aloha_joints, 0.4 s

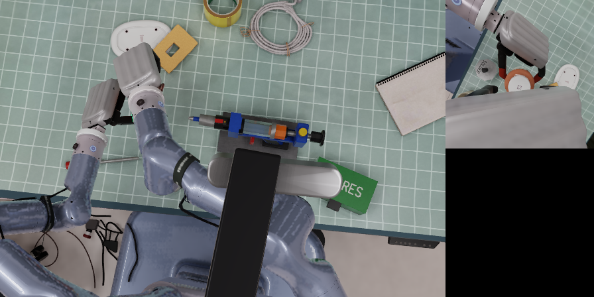R joints 132 -84 19 -52 82 47 -115, 438 216 314, -9 16 -98, 87 50 1, 66, tips -14 51 150, -28 130 147, -27 76 81, -46 82 80, -64 89 75. L joints -36 -66 -18 -118 31 64 6, 437 222 216, 34 -84 -42, 93 37 1, 62, tips 14 53 146, 28 131 144, 26 80 79, 43 82 74, 61 89 69. Camera 141 7 1386, 18 2 -98, 13 -99 0
[-0.623, -1.154, -0.315, -2.061, 0.546, 1.111, 0.111, 0.61, 0.014, 0.053, 0.146, 0.028, 0.131, 0.144, 0.026, 0.080, 0.079, 0.043, 0.082, 0.074, 0.061, 0.089, 0.069, 2.312, -1.470, 0.330, -0.904, 1.432, 0.816, -2.011, 0.65, -0.014, 0.051, 0.150, -0.028, 0.130, 0.147, -0.027, 0.076, 0.081, -0.046, 0.082, 0.080, -0.064, 0.089, 0.075]

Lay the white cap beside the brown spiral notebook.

[-0.623, -1.154, -0.315, -2.061, 0.546, 1.110, 0.111, 0.18, 0.014, 0.053, 0.146, 0.028, 0.130, 0.144, 0.026, 0.080, 0.079, 0.043, 0.082, 0.074, 0.061, 0.089, 0.069, 2.293, -1.502, 0.302, -0.941, 1.362, 0.788, -1.917, 0.56, -0.014, 0.054, 0.150, -0.028, 0.127, 0.147, -0.027, 0.076, 0.081, -0.046, 0.082, 0.080, -0.063, 0.089, 0.075]
